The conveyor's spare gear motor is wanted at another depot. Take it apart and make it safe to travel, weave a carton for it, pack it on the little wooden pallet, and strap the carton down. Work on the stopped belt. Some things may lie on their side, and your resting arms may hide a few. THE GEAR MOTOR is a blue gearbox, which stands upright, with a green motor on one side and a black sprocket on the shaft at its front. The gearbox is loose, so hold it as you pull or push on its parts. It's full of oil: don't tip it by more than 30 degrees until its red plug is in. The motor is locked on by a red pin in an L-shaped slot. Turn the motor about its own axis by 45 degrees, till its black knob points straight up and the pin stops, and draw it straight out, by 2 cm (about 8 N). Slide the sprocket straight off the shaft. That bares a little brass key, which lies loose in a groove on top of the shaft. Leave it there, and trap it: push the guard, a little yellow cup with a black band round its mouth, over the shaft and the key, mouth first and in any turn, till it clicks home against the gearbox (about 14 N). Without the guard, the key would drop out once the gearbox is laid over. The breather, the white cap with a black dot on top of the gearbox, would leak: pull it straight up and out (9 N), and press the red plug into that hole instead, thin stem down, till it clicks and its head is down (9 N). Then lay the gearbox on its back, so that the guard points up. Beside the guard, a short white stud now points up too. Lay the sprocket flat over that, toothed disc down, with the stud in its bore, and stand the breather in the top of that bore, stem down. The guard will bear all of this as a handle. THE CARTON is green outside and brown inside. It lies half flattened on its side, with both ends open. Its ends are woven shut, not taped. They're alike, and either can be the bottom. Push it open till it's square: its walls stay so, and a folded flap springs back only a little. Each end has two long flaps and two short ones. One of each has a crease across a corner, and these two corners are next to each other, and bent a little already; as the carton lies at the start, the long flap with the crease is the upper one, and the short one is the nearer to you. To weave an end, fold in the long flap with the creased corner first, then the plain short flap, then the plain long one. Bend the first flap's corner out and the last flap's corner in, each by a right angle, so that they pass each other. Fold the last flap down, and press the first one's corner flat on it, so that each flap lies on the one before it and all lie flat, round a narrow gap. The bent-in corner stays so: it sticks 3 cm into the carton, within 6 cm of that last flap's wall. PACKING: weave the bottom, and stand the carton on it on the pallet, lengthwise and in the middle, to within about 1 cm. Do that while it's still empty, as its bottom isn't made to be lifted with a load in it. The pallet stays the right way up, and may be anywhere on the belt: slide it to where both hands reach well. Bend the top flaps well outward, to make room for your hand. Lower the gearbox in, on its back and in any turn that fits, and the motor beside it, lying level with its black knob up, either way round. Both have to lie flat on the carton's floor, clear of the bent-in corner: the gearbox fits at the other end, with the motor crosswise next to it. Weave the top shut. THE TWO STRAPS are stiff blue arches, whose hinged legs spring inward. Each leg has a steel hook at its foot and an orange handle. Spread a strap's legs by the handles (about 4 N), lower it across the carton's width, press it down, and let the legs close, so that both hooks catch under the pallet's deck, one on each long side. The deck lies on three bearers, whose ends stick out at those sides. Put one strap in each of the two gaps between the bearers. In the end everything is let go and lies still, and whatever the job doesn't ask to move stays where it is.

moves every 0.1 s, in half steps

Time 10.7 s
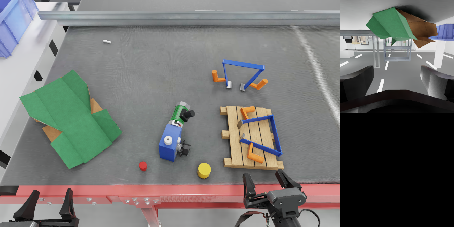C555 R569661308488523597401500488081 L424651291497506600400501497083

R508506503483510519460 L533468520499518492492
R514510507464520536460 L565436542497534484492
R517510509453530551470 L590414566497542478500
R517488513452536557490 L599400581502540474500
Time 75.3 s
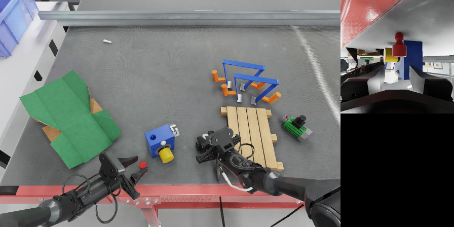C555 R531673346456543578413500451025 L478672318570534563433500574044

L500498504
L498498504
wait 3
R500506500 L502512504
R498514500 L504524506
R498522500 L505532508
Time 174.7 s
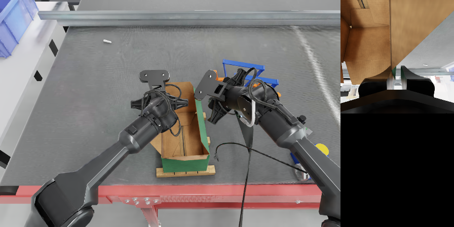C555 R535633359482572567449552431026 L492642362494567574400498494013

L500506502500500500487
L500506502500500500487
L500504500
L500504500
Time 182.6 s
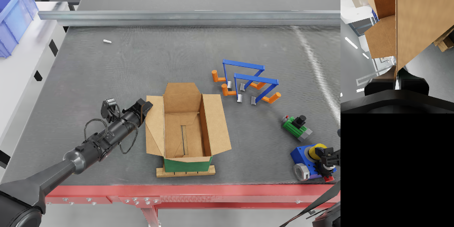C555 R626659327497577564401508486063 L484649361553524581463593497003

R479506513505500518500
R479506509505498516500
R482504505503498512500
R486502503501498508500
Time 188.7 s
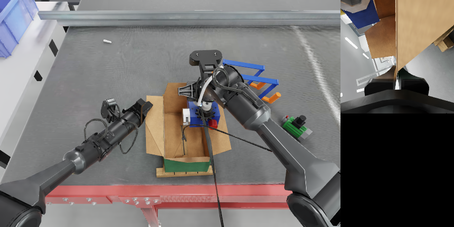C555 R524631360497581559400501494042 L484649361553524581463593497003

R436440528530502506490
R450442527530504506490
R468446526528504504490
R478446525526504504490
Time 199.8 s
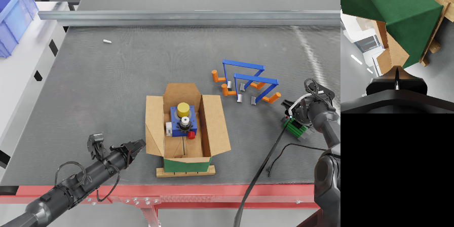C555 R620671361536586537429499570038 L482650325566528570458591504000

R502498500500502498490 L528540474502510500500
R500498500500502498464 L528542502
R500498500500500498469 L529548518
R500498500500500498479 L534540524500500500500
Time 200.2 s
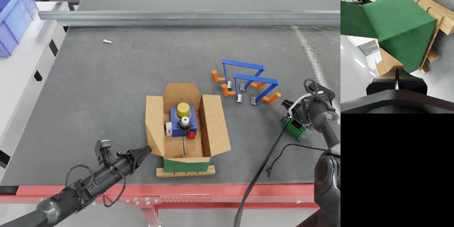C555 R621671361537585537429500571022 L486656324569526568459591507000

R500498500500500498479 L540530527
R500498500500500500479 L533510520502500500500
L521496513
L488500495
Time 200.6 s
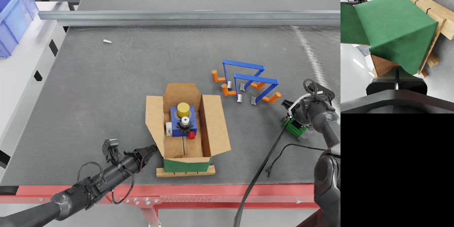C555 R621671361537585537430500571022 L489659326568527568458591506000

L461508481
L467506482
L481502489
L496496496
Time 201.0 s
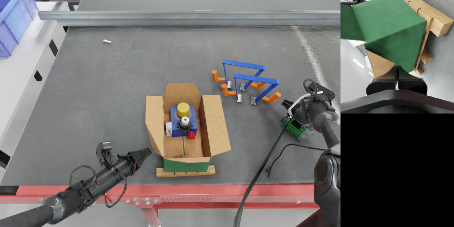C555 R621671361537585537430500571022 L485660324568527568458591507000

L500494498
L500496498
L500496498
hold
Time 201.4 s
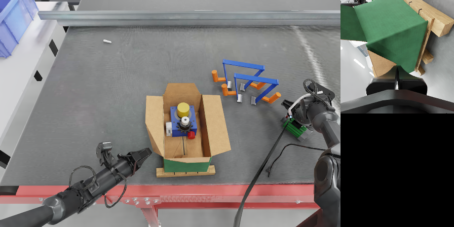C555 R621671361537585537429500571022 L485660324569526568458591507000

hold
hold
hold
R500472502502500498490 L483490517511492515500
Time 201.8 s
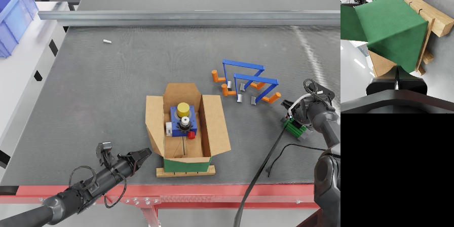C555 R620671361537585537429500571022 L485659324569526568458590508000

R500446504 L464478536520484531500
R486426501504496498490 L443470548527478550500
R472412496506492496490 L430464556528474560500
R443402490508486497490 L423466543523478570500
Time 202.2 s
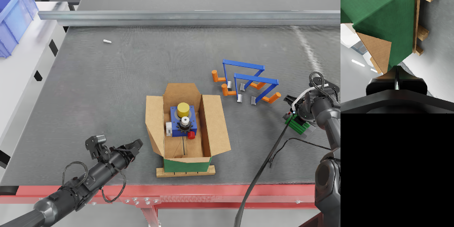C555 R619663360536586537428500570022 L476654330554531578436575515000

R421400485508480495490 L418468531517482577500
R405404482508474495490 L430478501507498581500
R399410481508472497490 L443486476499512582500
R393418479508472497490 L471492454495526574500
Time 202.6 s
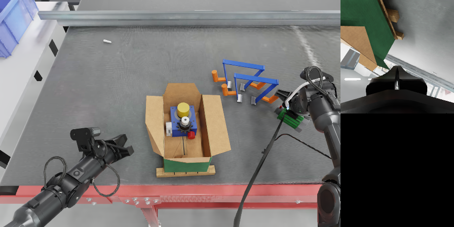C555 R603649358532584544419499559022 L465650330538545581411542518000

R429446485506482496490 L489498459497530552500
R427446485508480497490 L507498448497546552500
R417446485508478497490 L533492430497564544500
R399440479508474495490 L550484411499580542500
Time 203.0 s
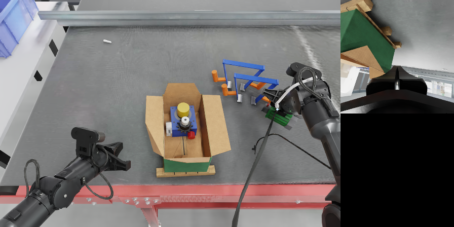C555 R589641354526583550412498548022 L466648321542556572410517540000

R387440477508472495490 L567474400508588533500
R389440477510472495490 L575472397512588525500
R391446477510474495490 L561478420511570515500
R395452479512474495490 L546486439508552507500
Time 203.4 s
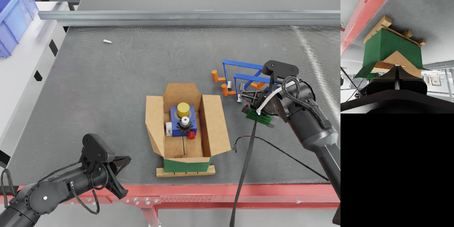C555 R569633350517581556405499531022 L473642309560557556432498574000

R401460481514476493490 L533496462500530502500
R407466484518478493490 L524502475494518498500
R409470486518478493490 L519508483488510497500
R409476486519478491490 L517510483486510497500
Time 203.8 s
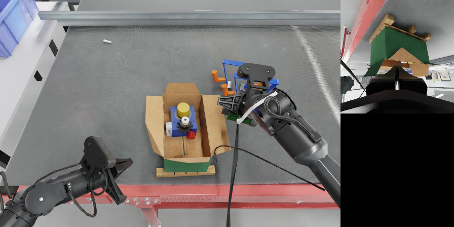C555 R554628346510577563402498518022 L475641307563555555438494578000

R403484484517476491490 L517510483486508497500
R399488481516476493490 L517510483486508495500
R397492481512476493490 L515508487488506495500
R395500481511476493490 L511508493490504497500
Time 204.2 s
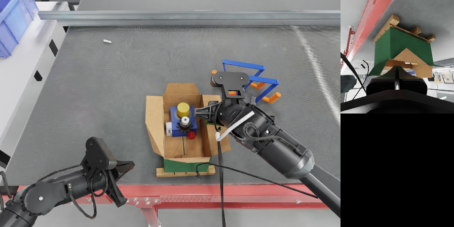C555 R534626340499573569400499501022 L476641305565556551440498580000

R393512483507474490490 L506506496494504500500
R391516483505474492490 L502506500
R410518490503480492490
R430516495502484494490
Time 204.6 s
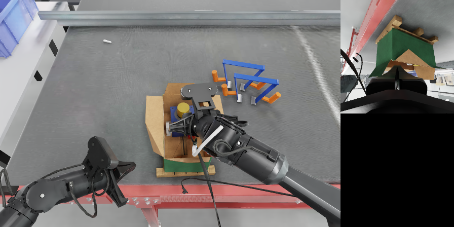C555 R518630335492574567401501486022 L477642305566557549441500581000

R454510501504490496490
R468504504506494498490
R477498509508496499490
R481496511508496499490
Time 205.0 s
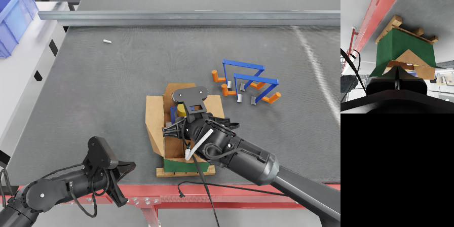C555 R515631334490575566401502483022 L477642305566557549441500581000

R487496513508498499490
R489496513508498499490
R489494511508498499490
R489494511508498499490
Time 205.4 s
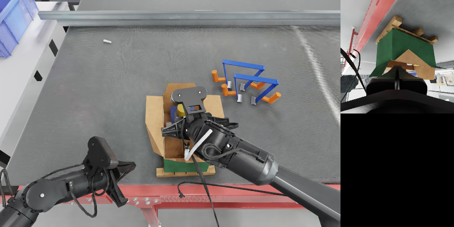C555 R514631334490575566402502483022 L477642305566557549441500581000

R491496511506500498490
R495496510
R500496506
R500496502
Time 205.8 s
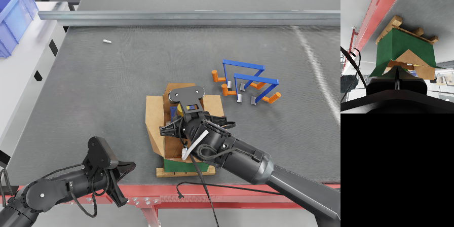C555 R513631335490573568402503482022 L477642305566557549441500581000

hold
hold
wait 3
R502512500496500500490
R500524502492500499490
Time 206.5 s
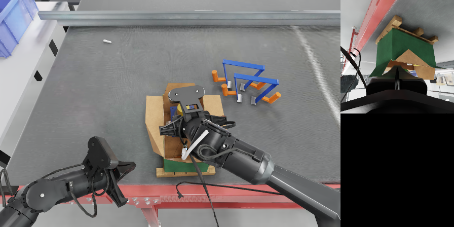C555 R513631335490573568402503482022 L477642305566557549441500581000

R500542504488500499490
R500560504484500499490
R500574506480498499490
R500578506478498499490
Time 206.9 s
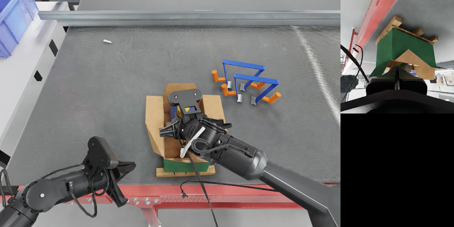C555 R513639336490577562401501483022 L477642305566557549441500581000

R500580504478498499490
R500578504478498501490
R500576502482498501490
R500576500484498501490
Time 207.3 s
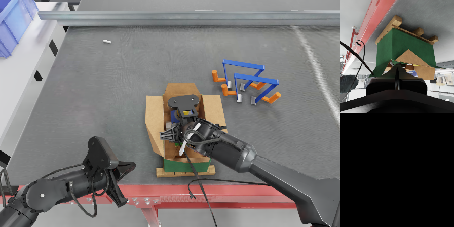C555 R512651338491583555402501482022 L477642305566557549441500581000

R500574498488498501490
R502572496492500501490
R502556496494502502490
R502540496496502502490
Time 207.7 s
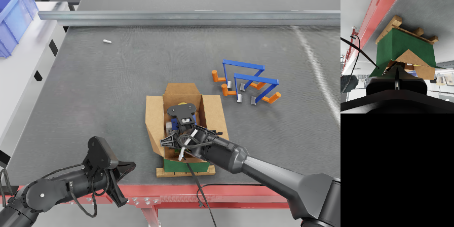C555 R512661338490585552402501481022 L477642305566557549441500581000

R504524498
R506518498
R508512497
R508510495496504502490
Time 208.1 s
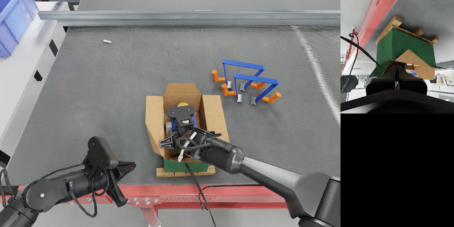C555 R512662338490584553402501480022 L477642305566557549441500581000

R510508495496504502490
R510508495496504502490
R508506495496504502490
R510506495496504502490
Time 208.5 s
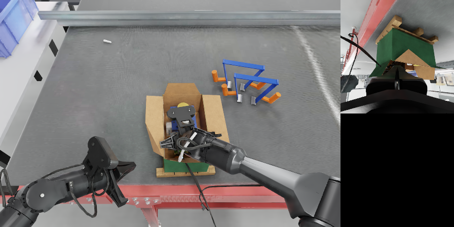C555 R512663338490584553402501480022 L477642305566557549441500581000

R508504497
R504502496
R504502496
R504502496
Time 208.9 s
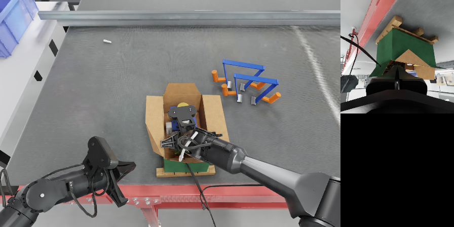C555 R512663338490585552402500481022 L477642305566557549441500581000

R502502496
R502502496
R502502496
R500502496
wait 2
R502506496498500498514 L526498498
R502508496496500496513 L552494497502500500500
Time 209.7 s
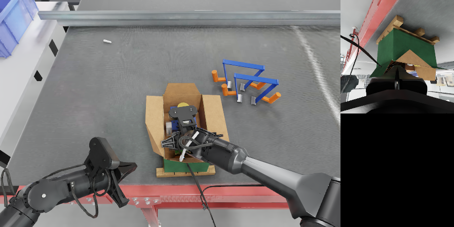C555 R513663338490585552402499482028 L479643304566558547441501581000

R502508496496500496510 L570492501
R502506498 L576484507508498499500
R502484500 L580482507508500497500
R502466500 L582480505508502497500
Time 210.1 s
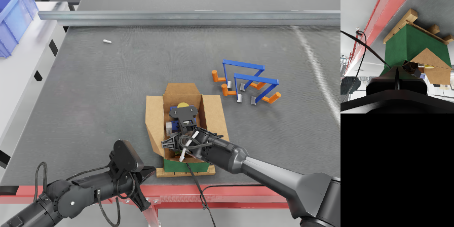C555 R513663337491586551401499483033 L490644302567560545443502582000

R500440502502498498500 L573472513508500497500
R500420502506498500500 L565466524510500497500
R498410502512498501500 L538458535516498493500
R500406502518498501500 L517456539521498491500
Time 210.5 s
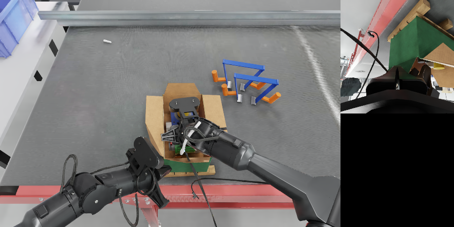C555 R513652337491584553401499484033 L500645304566561543443504582000

R507414516517494509500 L505452540520498493500
R518418535515492515500 L503450542518498493500
R536438568513488523500 L505450544516498493500
R546458593510484531500 L507456541514498495500
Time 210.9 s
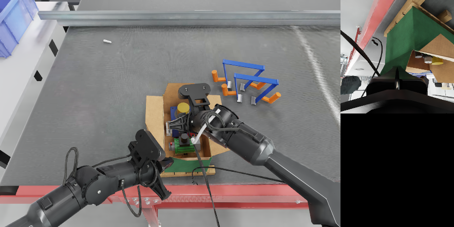C555 R517642341485581556402494482033 L502642308567559544443503582000

R553470606510482535500 L509462539514500495500
R557474610508480535500 L512466537514498495500
R555474608508480535500 L516474533514498495500
R553476612508482537500 L518478531512498495500
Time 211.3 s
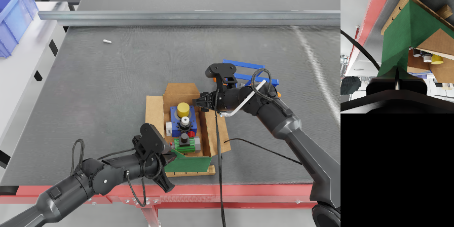C555 R529641357467578553406478474033 L504643312567560544444502583000

R551476612507482539500 L518480531510498497500
R551476608507482539500 L518480531510498497500
R533478578506484530500 L515480523510498497500
R517476553504488524500 L509488515510498497500
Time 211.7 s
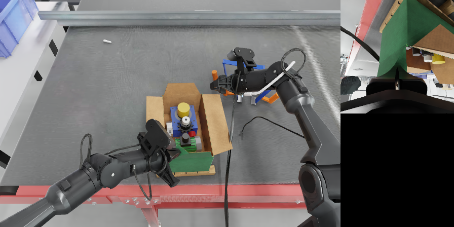C555 R541641375451571550413463467033 L506643315567560544444503583000

R496474528505494518500 L487472511510498499500
R485472511505496516500 L469454510510498499500
R482472505505498514500 L471456508510500499500
R482472505505498514500 L480454505512500499500
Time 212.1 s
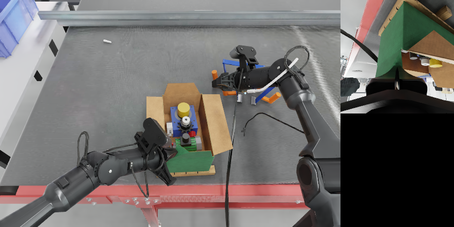C555 R542641377448570549415462465033 L504645316566562542443504582000

R482472505505498514500 L490450505516500495500
R482472505505498514500 L494450504516500493500
R486476503503500512500 L494452506516500495500
R490484501501500508500 L494454506514498495500
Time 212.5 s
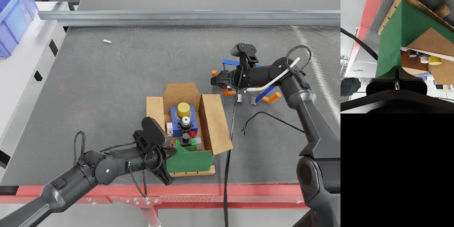C555 R540639378445567550417459464033 L503642316567561543444503583000

R494490502 L496462506512498495500
R498496500 L496474506508498497500
L498486506506498498500
L500494506
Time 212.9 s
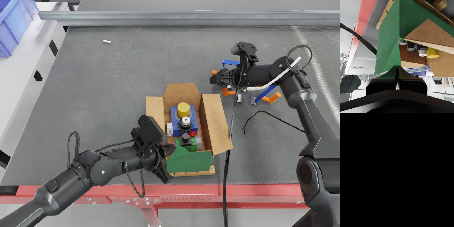C555 R540638378444566550417457464033 L503639316567558546444500583000

L500498504
hold
hold
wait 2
L481516509490498495500
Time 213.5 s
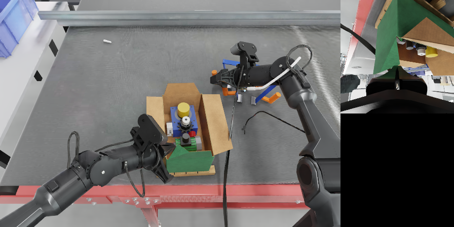C555 R540638378444566550417457464033 L503638317567557547443500582000

L461532517483494489500
L432546524473492484500
L417556519465492482500
L412558524462492475500
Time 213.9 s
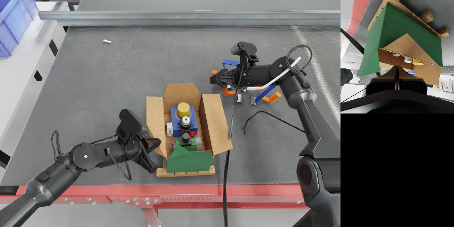C555 R540638378444566550417457464033 L490643323568557547437514576000

L418558531458492471500
L445562550458492467500
L468566566454494465500
L503548578456494463500
